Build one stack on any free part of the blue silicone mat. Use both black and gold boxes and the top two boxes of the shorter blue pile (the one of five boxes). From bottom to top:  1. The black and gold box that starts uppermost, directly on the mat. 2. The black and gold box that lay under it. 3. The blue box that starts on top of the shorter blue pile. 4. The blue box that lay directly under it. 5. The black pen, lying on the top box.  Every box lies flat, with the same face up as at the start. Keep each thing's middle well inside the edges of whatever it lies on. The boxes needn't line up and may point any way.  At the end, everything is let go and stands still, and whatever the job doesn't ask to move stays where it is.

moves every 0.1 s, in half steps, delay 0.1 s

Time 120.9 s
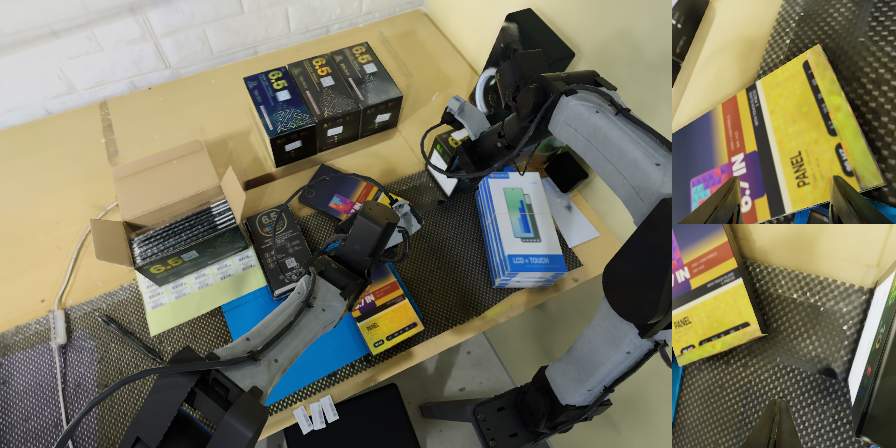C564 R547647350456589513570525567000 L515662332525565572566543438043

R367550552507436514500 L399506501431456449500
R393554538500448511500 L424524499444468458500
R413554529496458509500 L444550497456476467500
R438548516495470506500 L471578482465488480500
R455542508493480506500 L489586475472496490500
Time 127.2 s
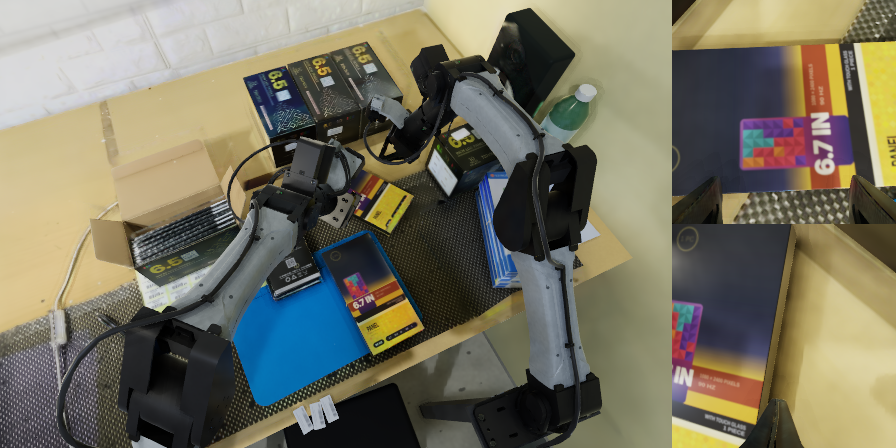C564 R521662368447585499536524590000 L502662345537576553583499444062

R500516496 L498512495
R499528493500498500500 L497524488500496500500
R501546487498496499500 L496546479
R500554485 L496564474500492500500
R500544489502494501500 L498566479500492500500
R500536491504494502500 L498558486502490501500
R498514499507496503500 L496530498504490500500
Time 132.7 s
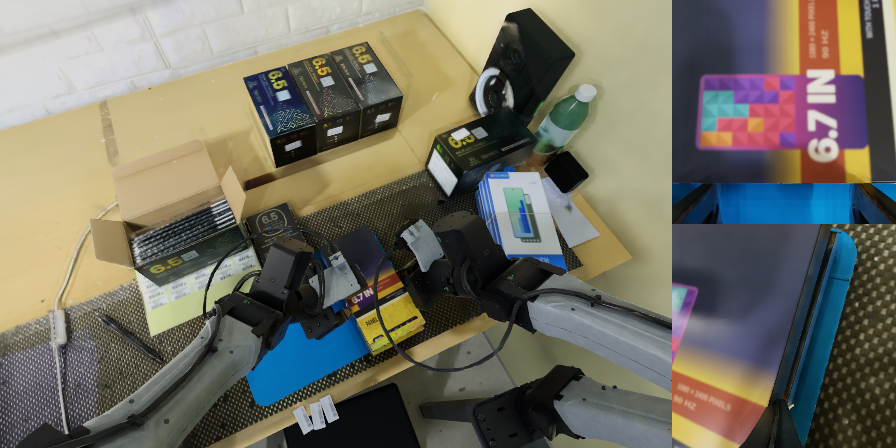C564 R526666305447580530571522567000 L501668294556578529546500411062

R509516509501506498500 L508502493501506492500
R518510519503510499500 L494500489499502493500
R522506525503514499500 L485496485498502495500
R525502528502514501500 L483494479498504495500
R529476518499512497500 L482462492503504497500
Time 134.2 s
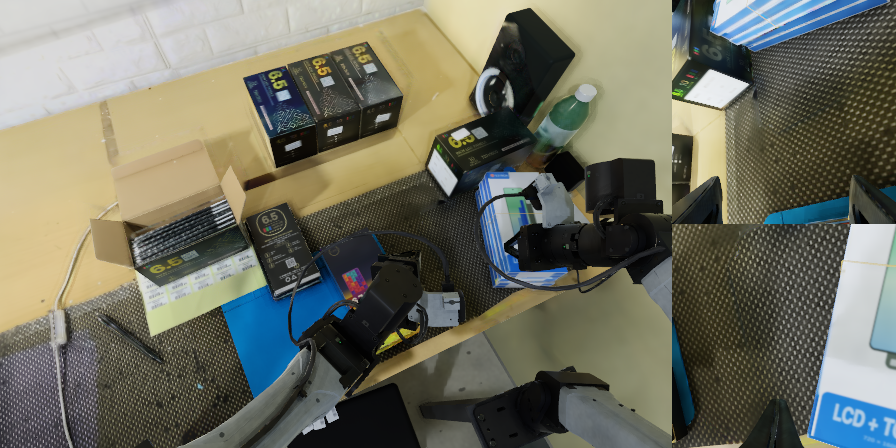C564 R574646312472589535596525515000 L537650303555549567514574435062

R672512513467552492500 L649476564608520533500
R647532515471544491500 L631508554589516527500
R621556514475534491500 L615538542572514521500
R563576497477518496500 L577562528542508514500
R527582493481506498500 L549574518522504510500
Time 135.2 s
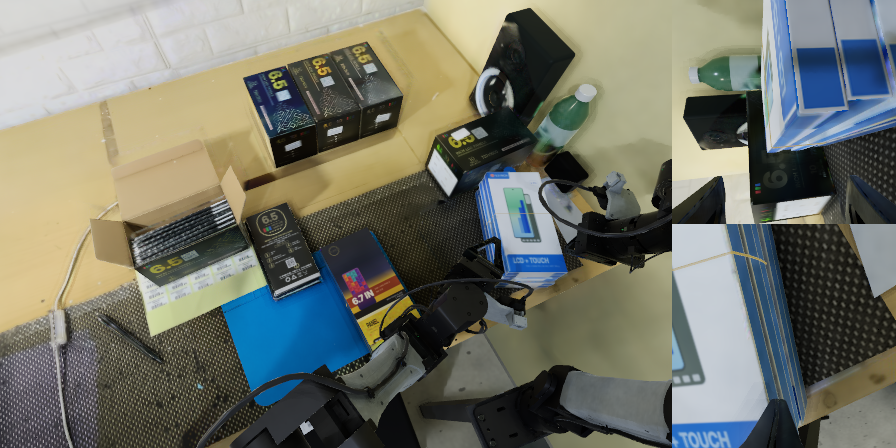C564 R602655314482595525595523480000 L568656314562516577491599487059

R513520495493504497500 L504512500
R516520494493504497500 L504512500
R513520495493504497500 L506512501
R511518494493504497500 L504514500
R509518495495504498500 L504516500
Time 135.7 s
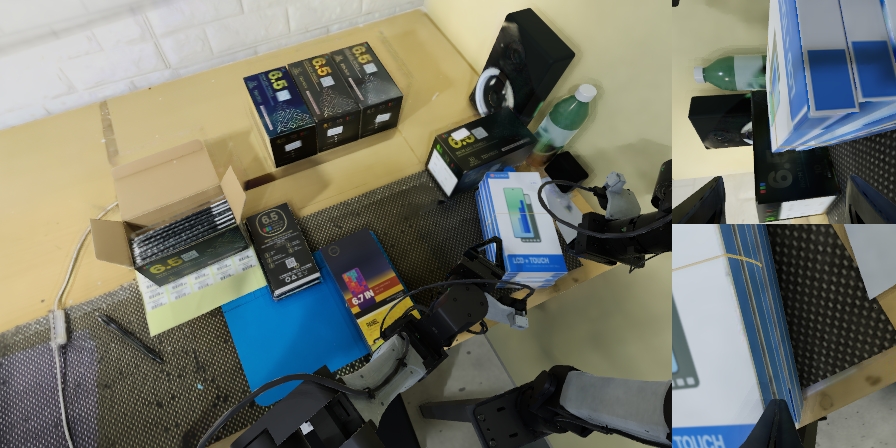C564 R602656314484596524596521480000 L568655314562514577491599489059

R508512497 L502518501
R505508498 L499518502
L499510502
hold
hold
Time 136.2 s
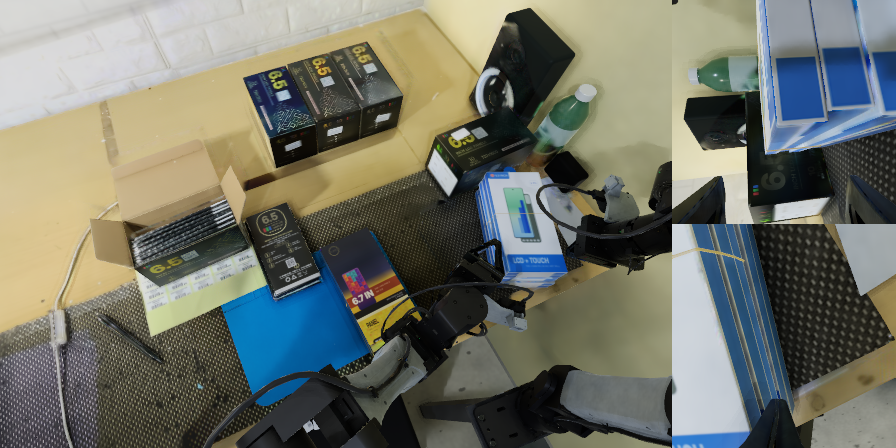C564 R604658314485596523596520478000 L569658314562515577490599489059

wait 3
R490498502499496502500
R482498505499492502500
R467498509499486502500
R458498512499482502500
R448496514500478500500
R446496513500476500500
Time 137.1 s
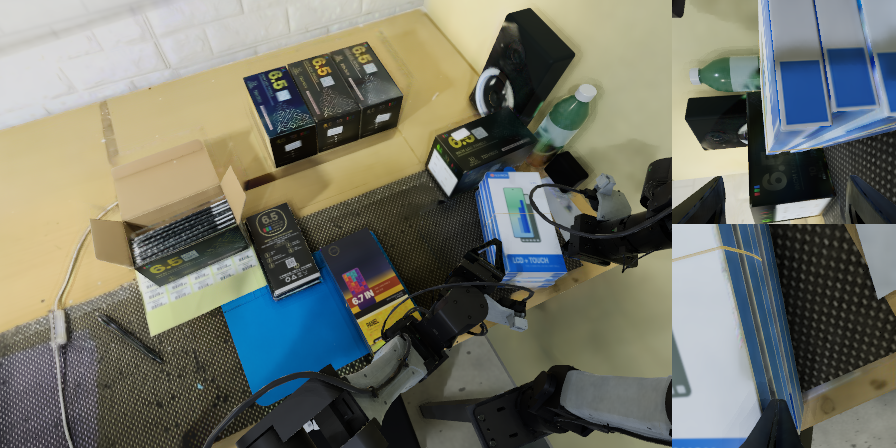C564 R599658315484596521597520484000 L569657314562514577491599489059

R449496510500478500500
R455496508499480502500
R464496506501486503500
R472496505501488503500
R478496505501490503500
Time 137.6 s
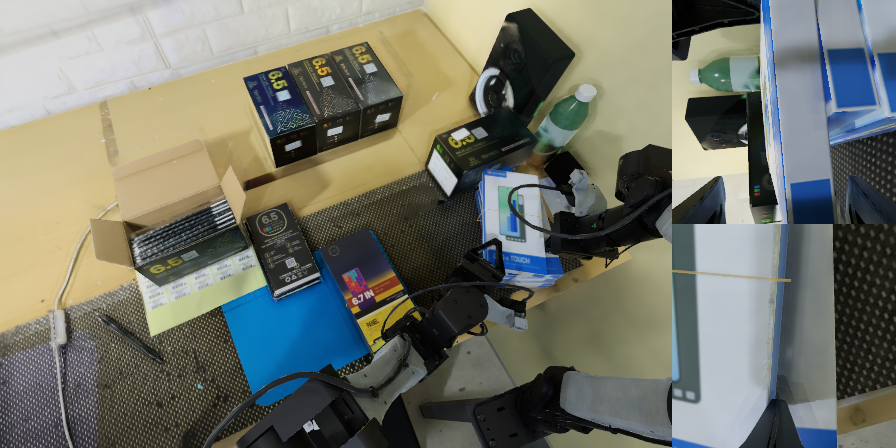C564 R593658316482596519598519493000 L569657314562514577491599489059

R481496503501492503500
R483496503501494503500
R484496502501494503500
R484496502501494503500
R484496502501494503500
R486496502
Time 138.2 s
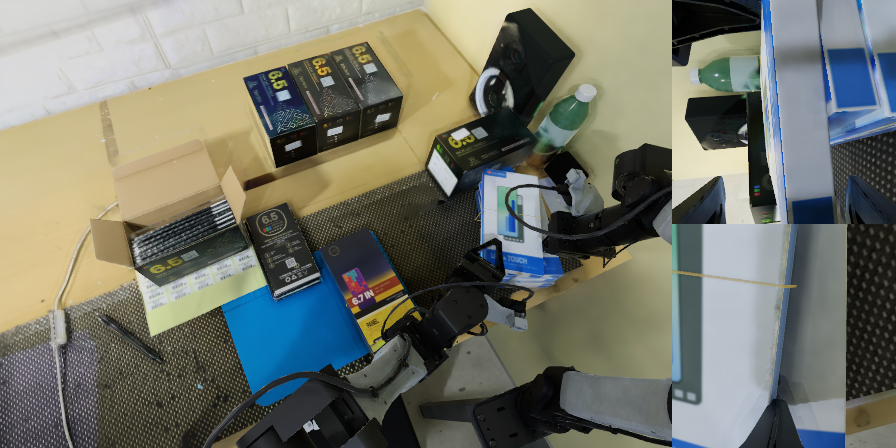C564 R592658316482596519598519495000 L569657314562514577491599489059

R490496502
R495496502
R497496503
R497496503
R498496504
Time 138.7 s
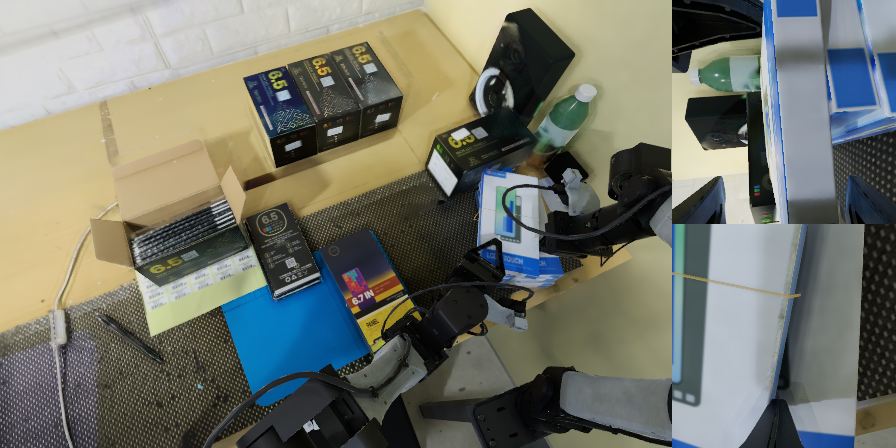C564 R591658317481596519598520496000 L569657314562514577491599489059

R498496504
R498496504
R501496503
R501496503
R501496503
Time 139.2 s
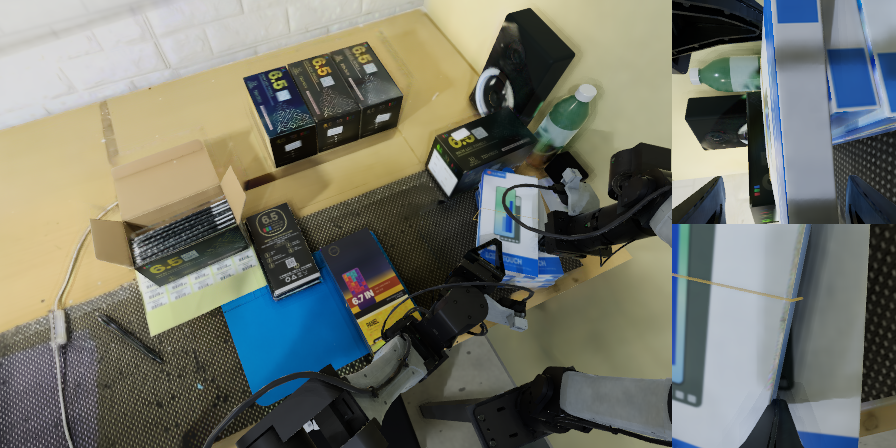C564 R591658317480596519598521496000 L569657314562514577491599489059

R501496503
R501496503
R501496503
hold
R513496499501504498500 L500500500500500500480
R525498498501510498500 L500500500500500500480
R547498493501520498500 L500500500500500500470
R564498489501526498500 L500500500500500500480
R570498485501530498500 L500500500500500500477
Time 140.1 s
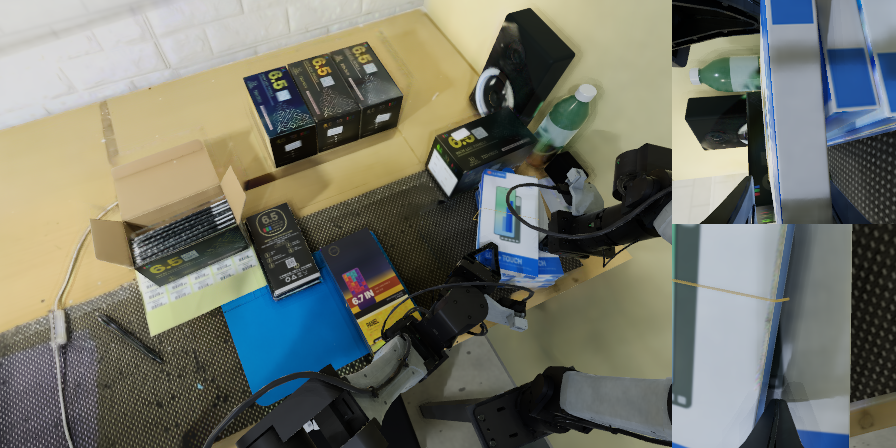C564 R595658316481596521597521490000 L569657314562514577491599489021

R564498485499526497500 L500500500500500500487
R546502485499520497500 L500458496505502494493
R532508483498514499500 L500424489510502491500
R521514483498508499500 L498400479514506489500
R513520480499506497500 L495378472518510484500
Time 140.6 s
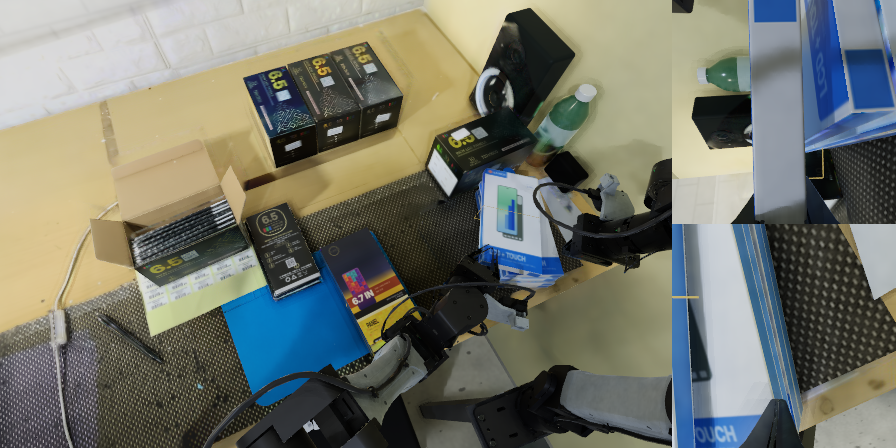C564 R602658314484596523596521480000 L569656314562512578492599491013

R510524478 L462372459519518482490
R507528475 L432370452522524479490
R510518483 L399388446520530480500
R512514488 L377400456520532480500
R511510490 L365414459520532480500
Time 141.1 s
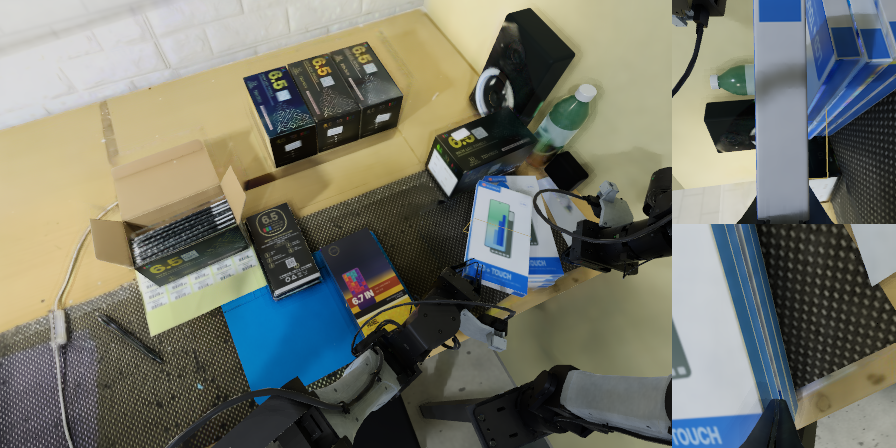C564 R602660313483596522595521478000 L557652305569514571489599491010

R509510489 L370422453519534482507
R508510486 L378428443520538485500
R508510486 L382434436519540487500
R508508488 L385440438518538488500
R505502494 L389442439518538488500
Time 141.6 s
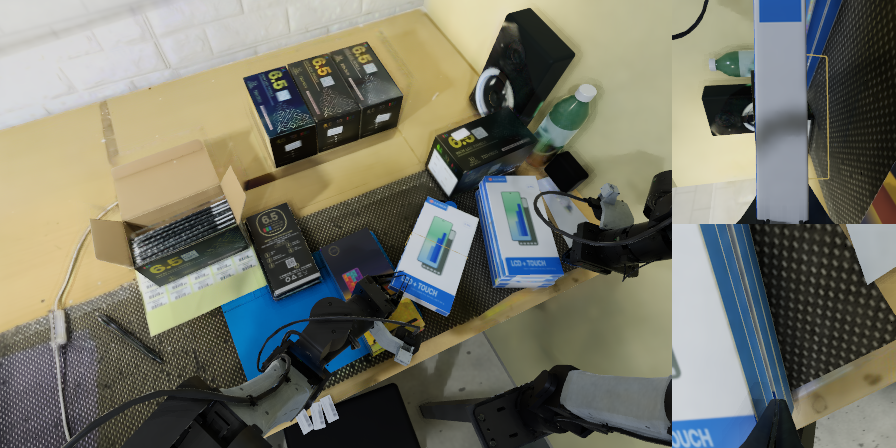C564 R603661312484596522595521478000 L523654299578517560488599488010

R503500497 L403444443520534489500
R503500497 L412448447519532491500
R503502497 L429456453518528493500
R503502497 L440464458518526495500
L460488467514520498500
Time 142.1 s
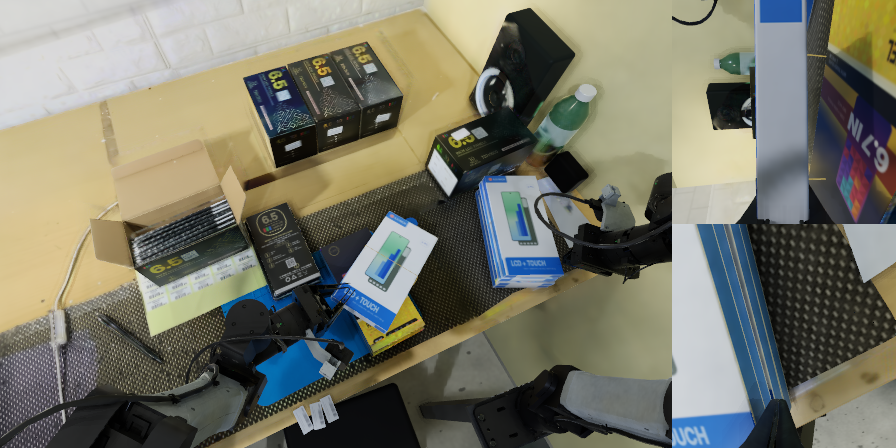C564 R603661312484596523595521478000 L504654294584516553488599489010

L474510471508516501500
L490514478506512501500
L499522482502510501500
L503514488500508500500
L506500492503508499500
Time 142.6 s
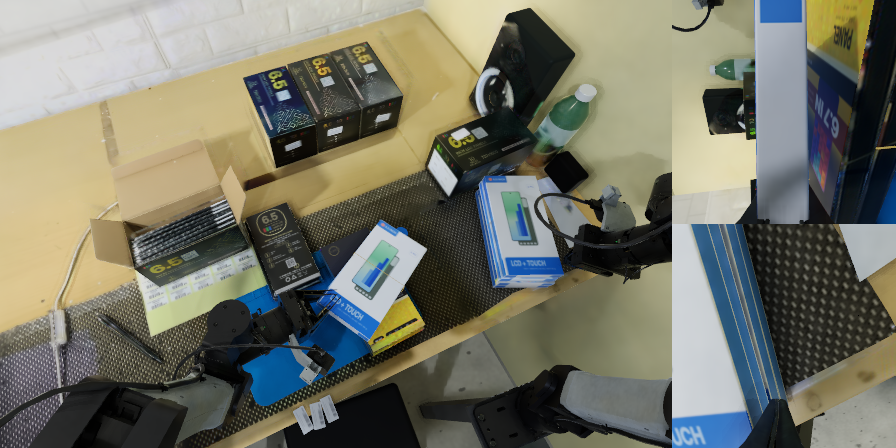C564 R604661311485596522595520478000 L500659292585518549486598489010

L506490492503508497500
L506490492504508495500
L506490492503508497500
L506488492503508497500
L506488492503506497500
L505488494503506497500
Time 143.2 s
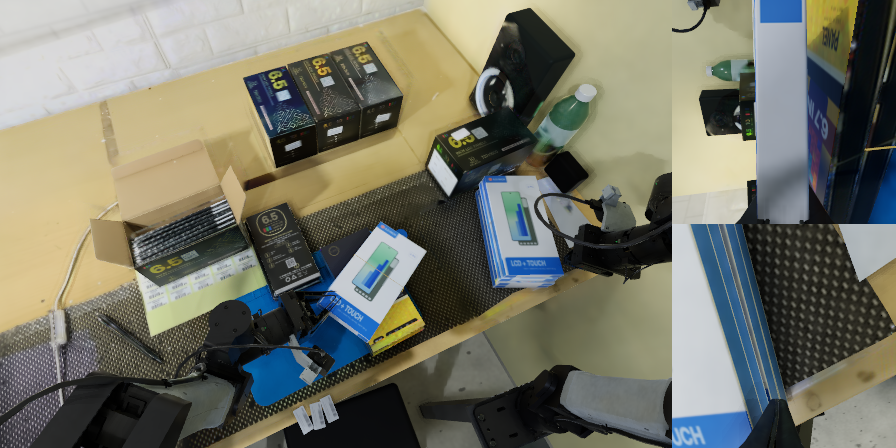C564 R604661311485596522595520478000 L500659292586518549486598489010

L505488494503506497500
L504490495503504497500
L501490498
L500490500
L499492502
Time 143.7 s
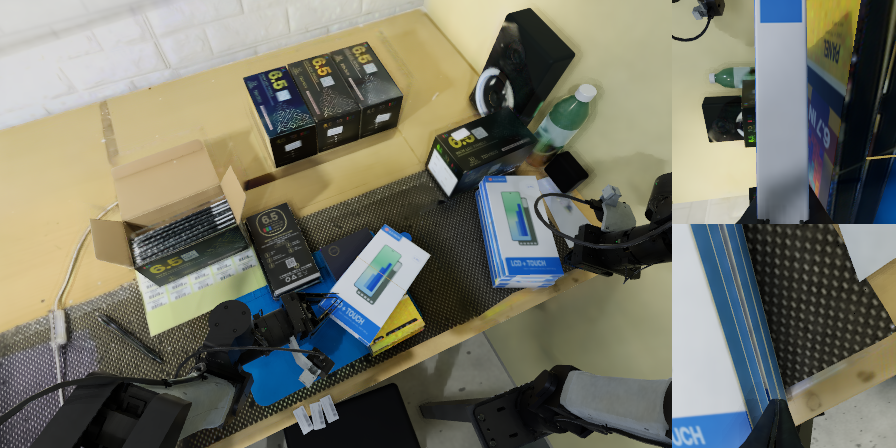C564 R604661311485596522595520478000 L501659291587517546486599490010

L499494502
L499496502
hold
hold
hold
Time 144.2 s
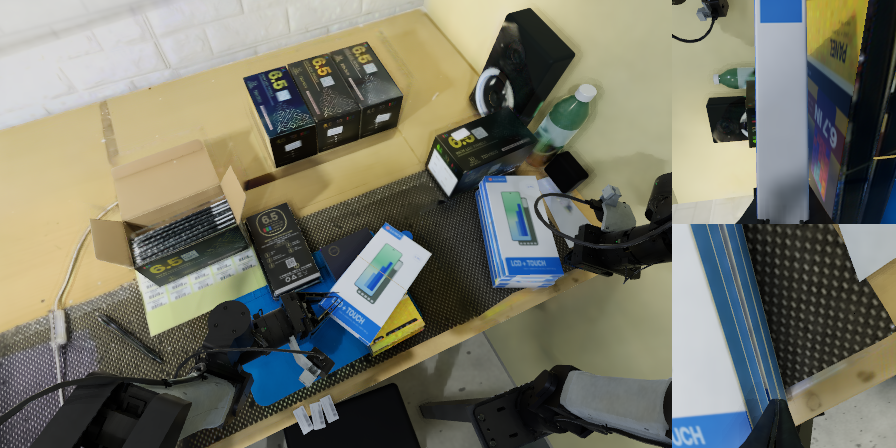C564 R604661311485596522595520478000 L501658291587516546487599491010

hold
L499502502501500498500
L499506502503500499500
L499510502503500499514
L498516499498500499509
L498520499496500500524
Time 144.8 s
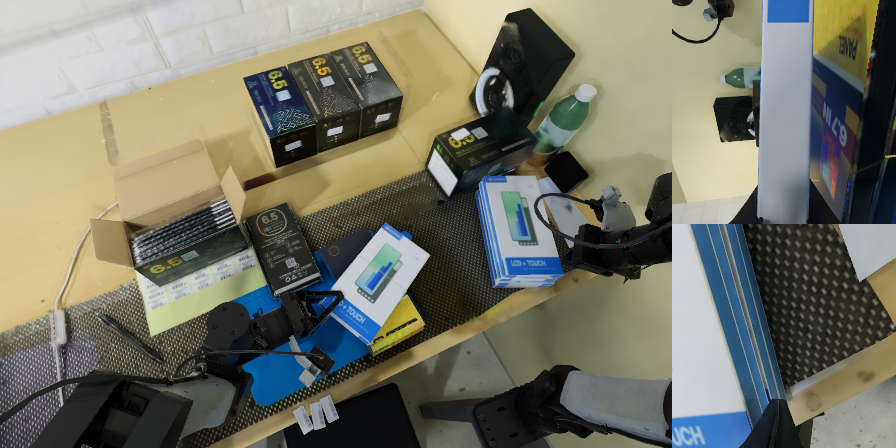C564 R604661311485596522595520478000 L501656292587513547488599495018

L499522497493500501518
L499524497490500502531
L497526497490500502521
L497526497490500502511
L497526497490500502500
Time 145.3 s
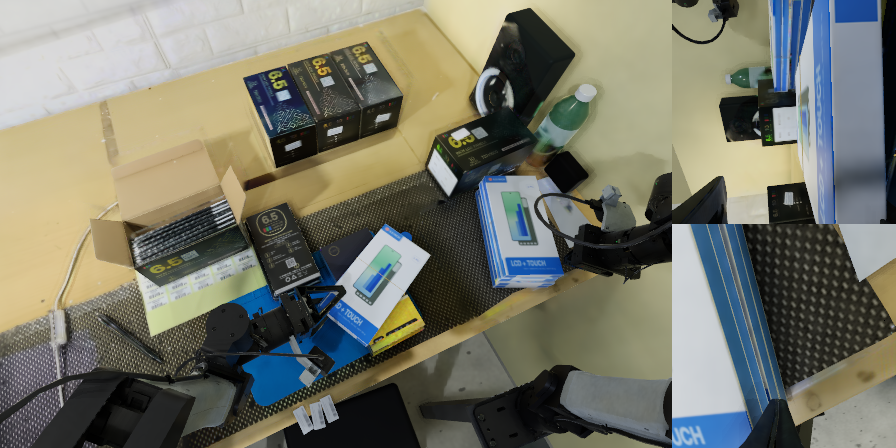C564 R604661311485596522595520478000 L501656292587512547489599497058

L497524497490500502500
L499516497492500503500
L496512500493498501519
L492512503493498501519
L477510512495492502511
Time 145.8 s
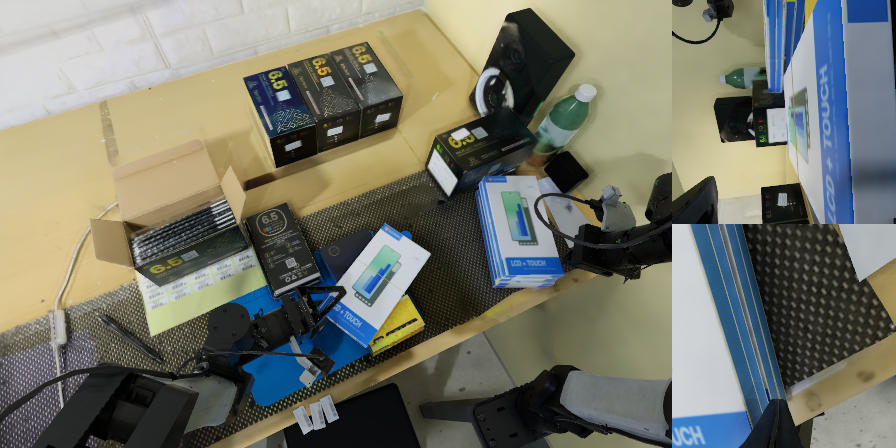C564 R604661311485596522595520478000 L501658292587513547488599495071

L465510519495488502500
L454510525495486502500
L449510525495484502500
L456488520490486502500
L465466510486488502500
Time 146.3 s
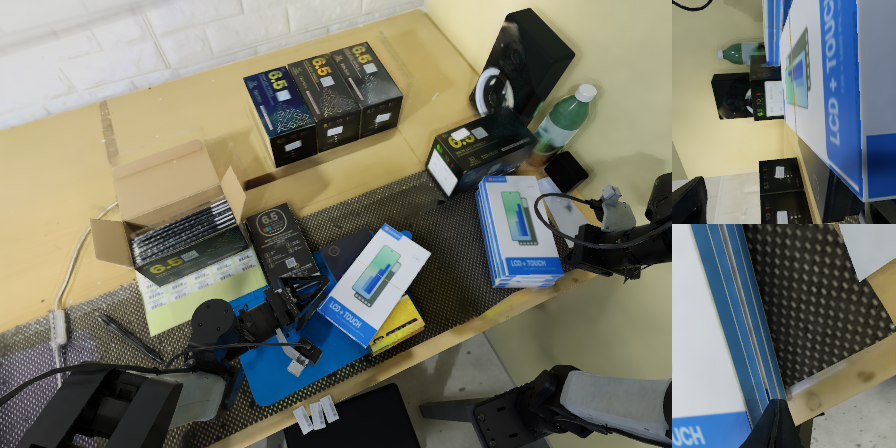C564 R604661311485596522595520478000 L492658297583513555489599493077

L492418514488480503500
L512380523492472503500
L556384536495458502496
L594408544496448500500
L623468544488442503494
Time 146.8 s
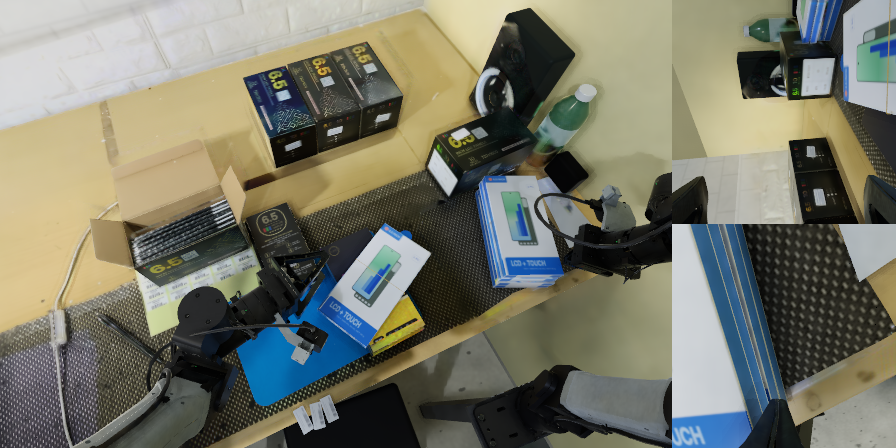C564 R604661311485596522595520478000 L501635300577510563491599495074

L623504548485436504500
L620520556489432506494
L615530556490432507495
L613528551495432506494
L615524547498434504500
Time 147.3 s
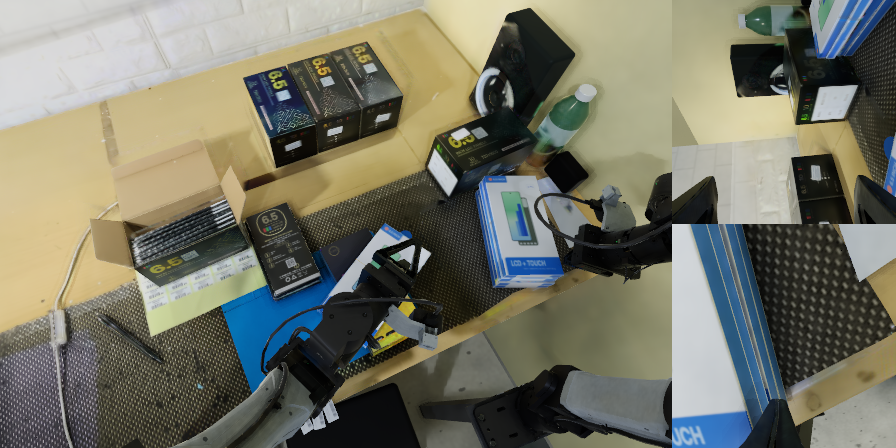C564 R604661311485596522595520478000 L532636304561514578491599489066

L613542542499438502495
L608564537498444504500
L592588530498452504500
L579598524498460504500
L551588518498472504500
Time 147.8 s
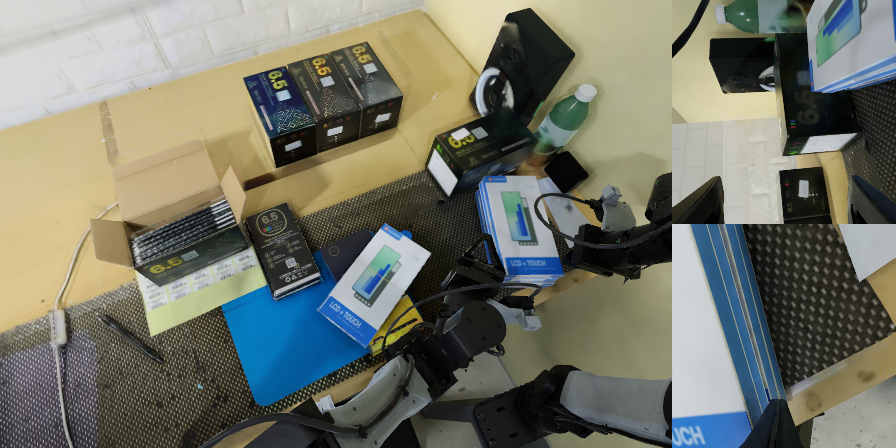C564 R604661311485596522595520478000 L561647311541513590495599488061

L536574514500480504500
L516552509501486503500
L510538507502490501500
L503518499502492501500
L500500496502492501500
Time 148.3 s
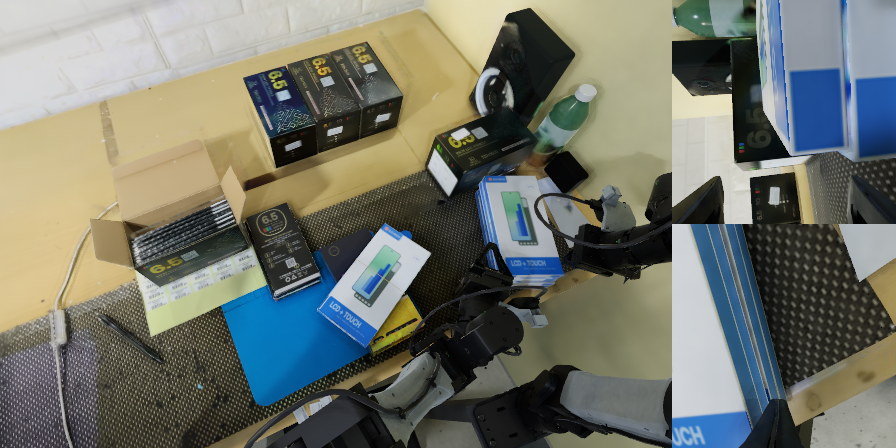C564 R604661311485596522595520478000 L568662314535515592493599486061

L498488495503492499500
L498486495503492499500
L498486495503492499500
L498486495503492499500
L498486495503492499500
L498486495503492499500
L500486496503494499500
L502488496
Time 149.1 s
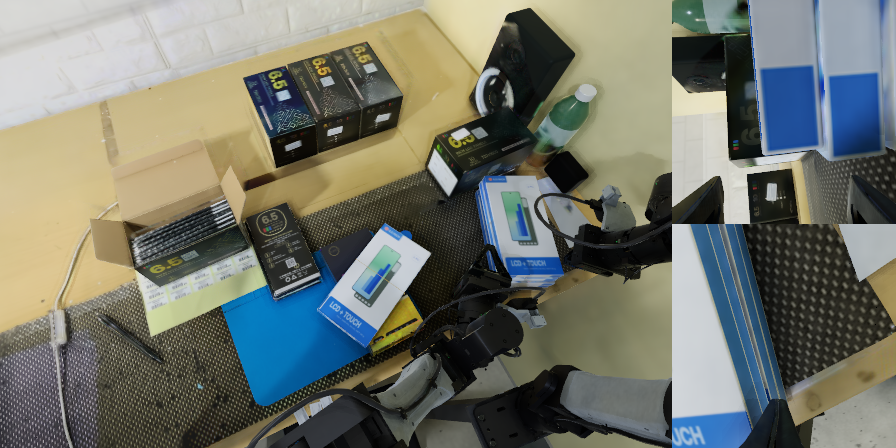C564 R604661311485596522595520478000 L568663313533515593493599486061

L502488501
L499492502
L499494502
hold
hold
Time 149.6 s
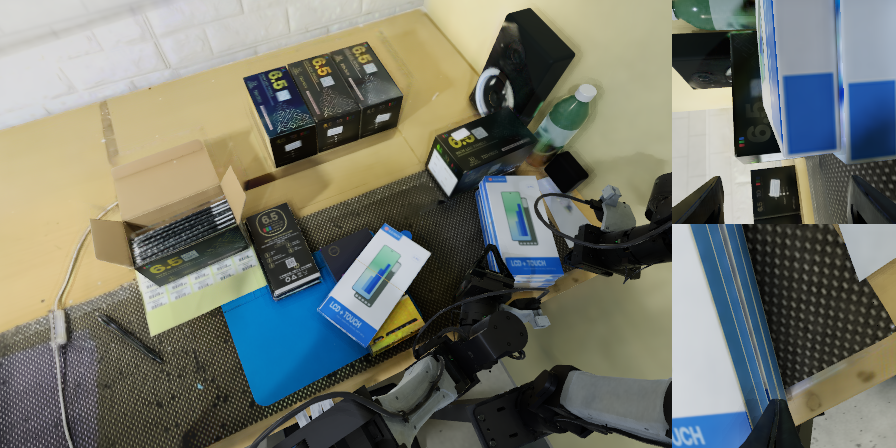C564 R604661311485596522595520478000 L568661313531514594494599487061

R492500503500496500500
R484500506500494500500
R472500509500486500500
R459500512500482500500
R450500515500478500500
R448500514500478500500
R453500512500480500500
R457500509500482500500
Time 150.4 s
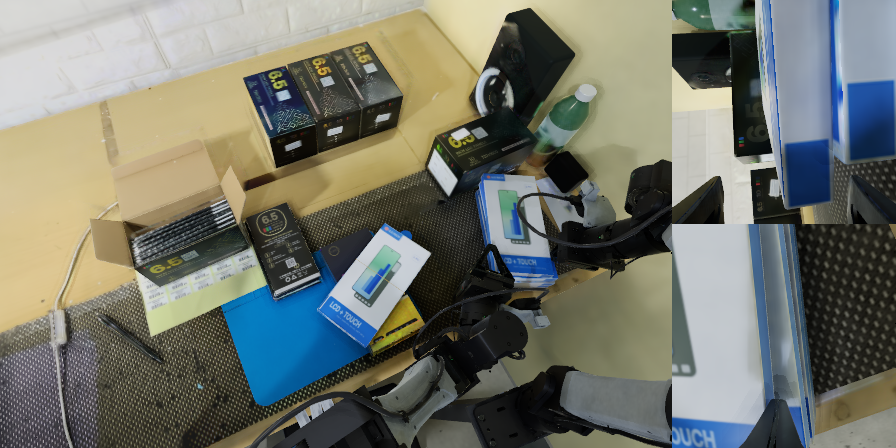C564 R596662314482596520597520490000 L568661313531514594494599487061

R467500505500486500500
R474500504502488501500
R483498503502492501500
R486500502
R486500502
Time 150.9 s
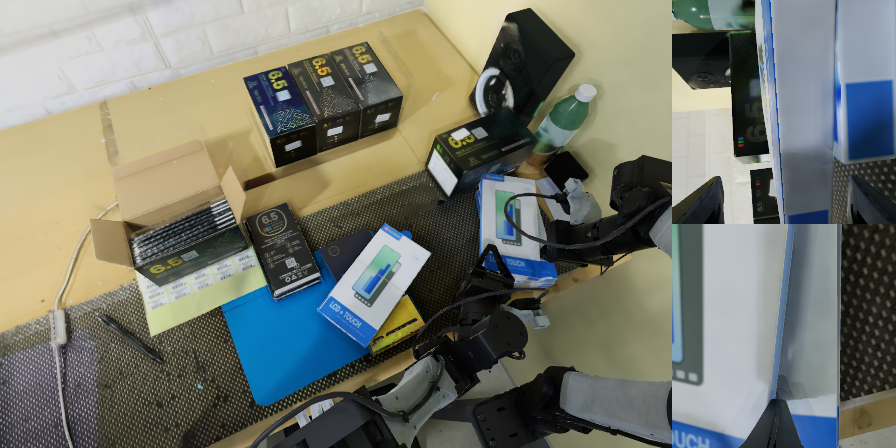C564 R593662314482596519598520494000 L568662313531514594494599487061

R488500501
R488498501
R488498501
R488500501
R493500501
R496500500
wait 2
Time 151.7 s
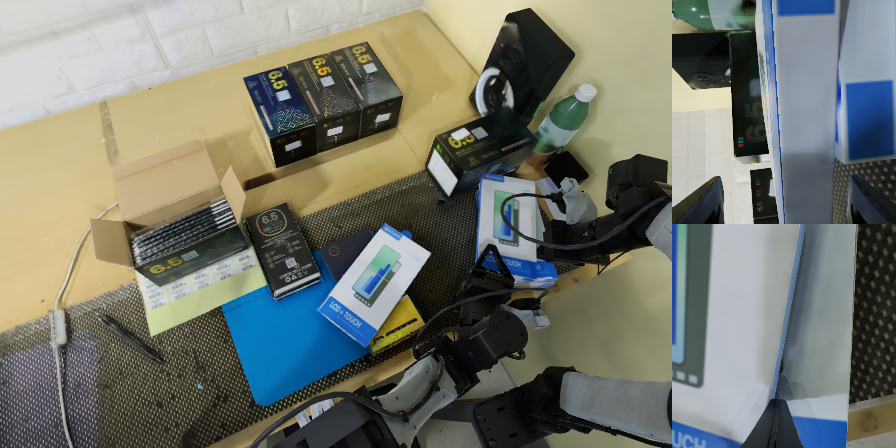C564 R592662314481596519598520496000 L568662313531514594494599487061

R522484499502510501500 L500498500500500500478
R549470498504522500500 L500498500500500500478
R568444491504530500500 L500498500500500500469
R580416488503534497500 L500498500501500498480
R570396481503530499500 L500498500501500498478
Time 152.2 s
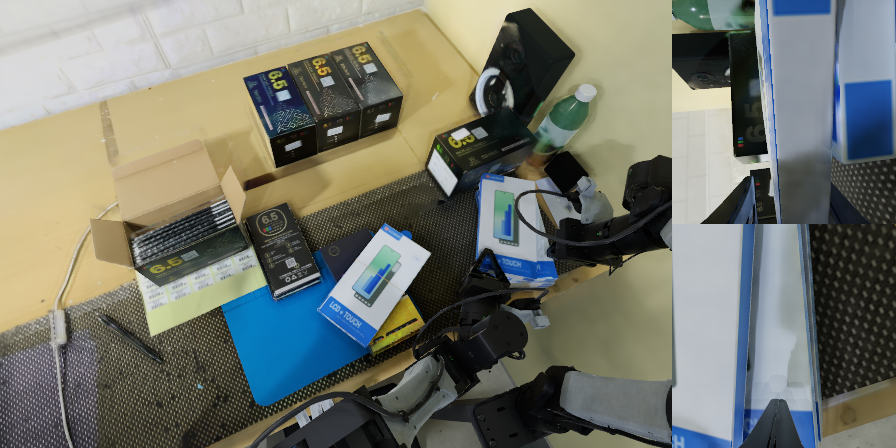C564 R598659315483596523597520488000 L568662313531515594493599487025

R558392469498528499500 L500496500501500498488
R541410462494524504500 L499458497506502496492
R530426458491520505500 L498434495510502498494
R513458462489514506500 L501410487513504495495
R500480465489508506500 L507386484517508490495
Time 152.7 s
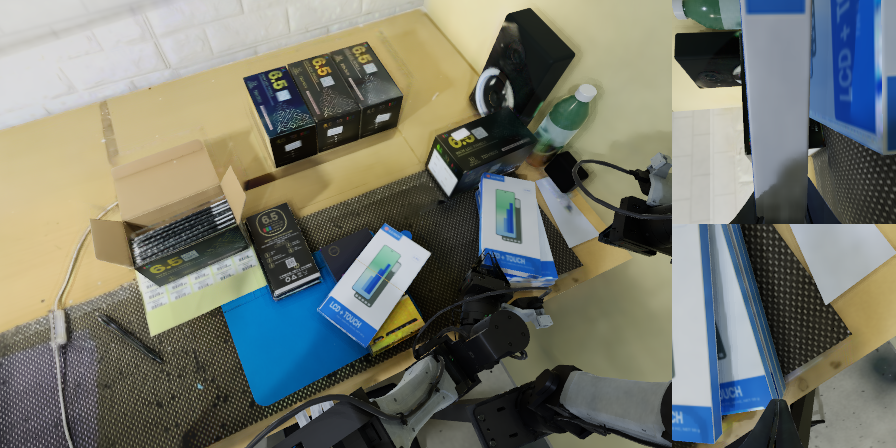C564 R610642314488595528594519473000 L567658313532513594494599488014

R495492472489506504500 L486370476522518486490
R499492478492504503500 L465366467523530482490
R502492481495504502500 L424398459521540483500
R501490483495504502500 L398420463522548481500
R503490484495504502500 L375440470519550482500
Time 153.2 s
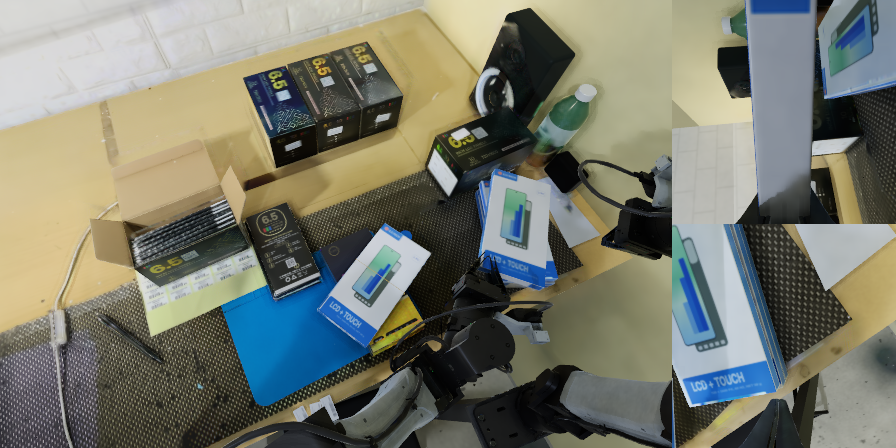C564 R609641312487596526594520472000 L556644305547510588492599492010

R503490484496506500500 L372450469518552484506
R505490489 L381448458518554484500
R503490493 L390442447521560483500
R504492495 L394440444521562483500
R503494497 L389446444522562486500
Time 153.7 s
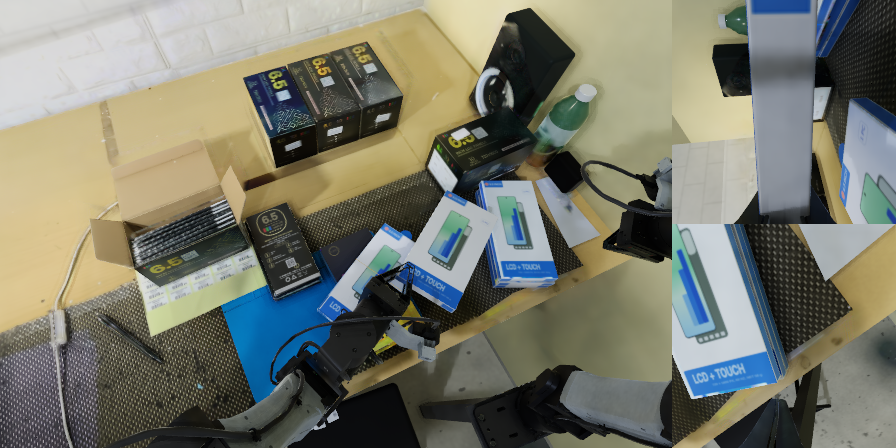C564 R609641310486596524593521471000 L524647300566513574491599490011

R503496497 L391452445520560489500
R504498500 L395460442519558491500
R504500500 L406466445518554493500
L413476450518548495500
L435506460513538499500
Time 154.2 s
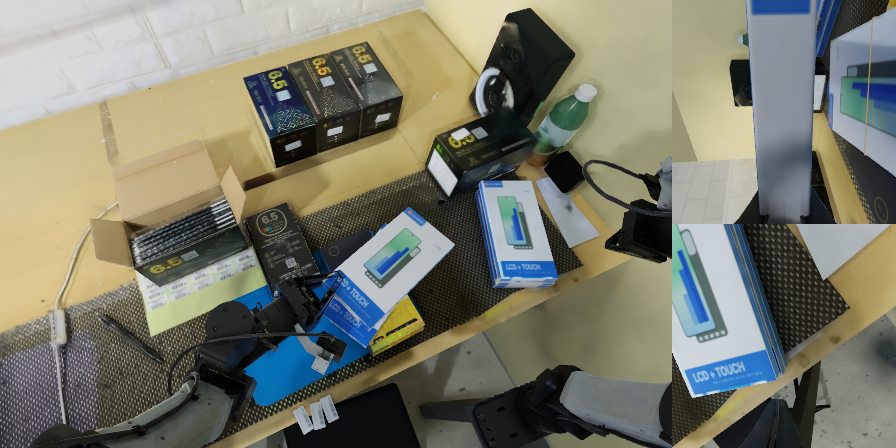C564 R609640310487596524593520470000 L499644296580510559494599492011

L450534469510530502500
L478546475507522503500
L492560483505516504500
L501556487501510503500
L503546493501508503500
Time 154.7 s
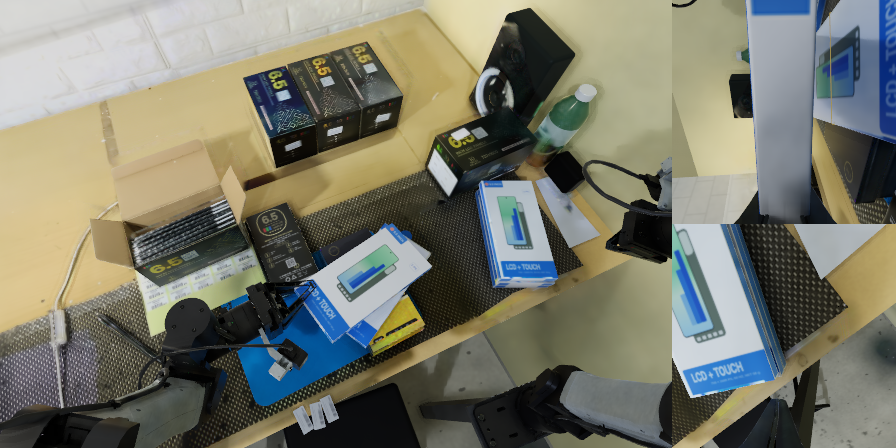C564 R609640310487596524593520470000 L490650294586510551492599493011

L503528499502506501500
L505518502503506499500
L505512502503506499500
L505508502504506500500
L505506502505506498500
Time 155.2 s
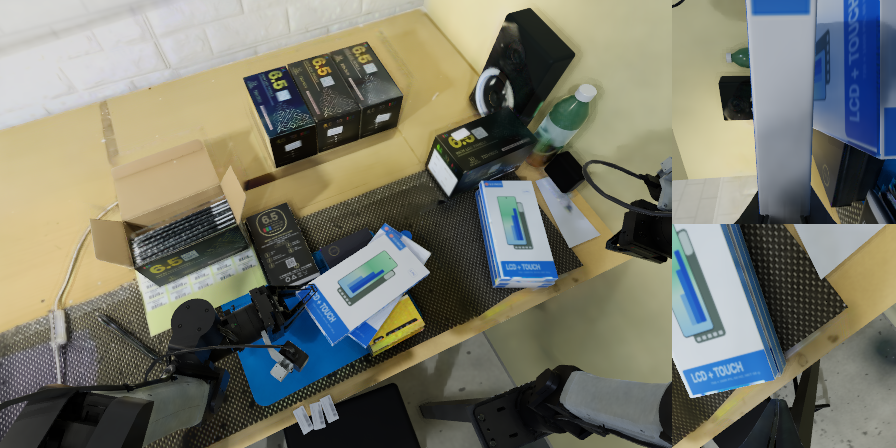C564 R609640310487596524593520470000 L490653294586512550492599491011

L505506502505506498500
L505506502505506498500
L505506502504506500500
L504504502
hold
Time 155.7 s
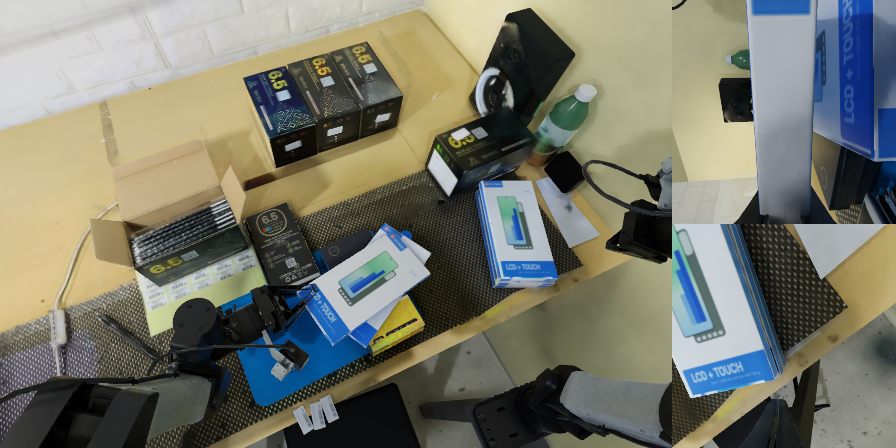C564 R609640310487596524593520470000 L490654294586511549492599492011

hold
hold
hold
hold
hold
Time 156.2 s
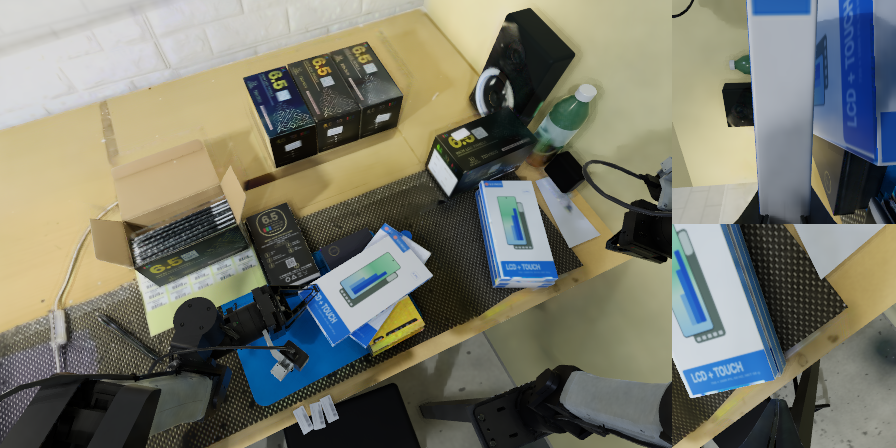C564 R609640310487596524593520470000 L491654294587510548492599494011

L495506502500498500500
L492510503501496498500
L491512505501496498514
L492510503500496500508
L495504502498498499524
L496504500496498498517
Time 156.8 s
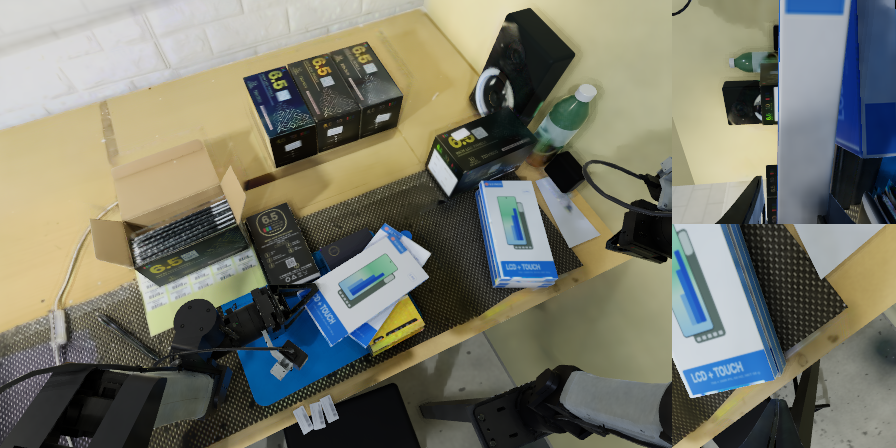C564 R609640310487596524593520470000 L490655294587509549492600496025

L496506500496498500531
L496508498496498500521
L495508496494500499535
L493506492496500500524
L474498490498498499513
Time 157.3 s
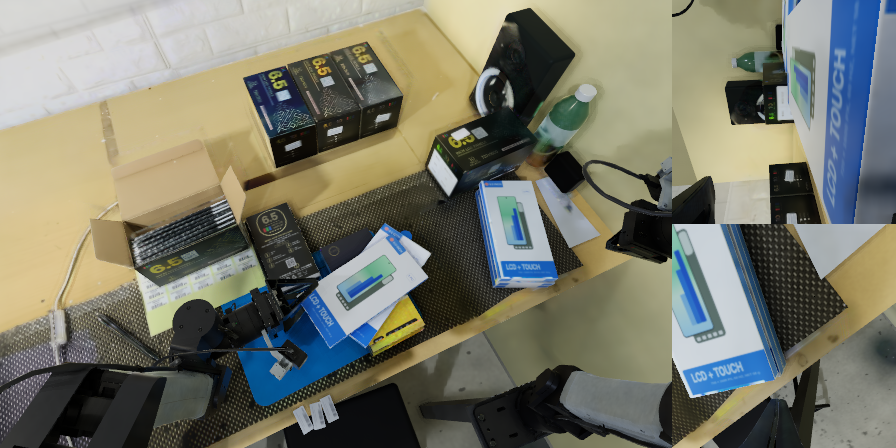C564 R609640310487596524593520470000 L490655294587508549492600497075

L459492488
L440494486498492499500
L432496485497490501500
L429476488493484497500
L425456495487480494500
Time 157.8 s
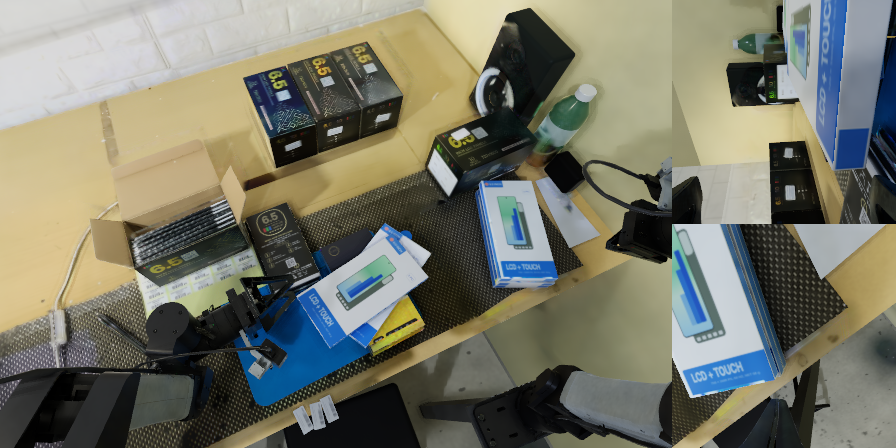C564 R609640310487596524593520470000 L479654295584508554493600497082

L414430492477458474500
L402422489459440453500
L396450482445420432491
L391462489443406417491
L389492488441396412489
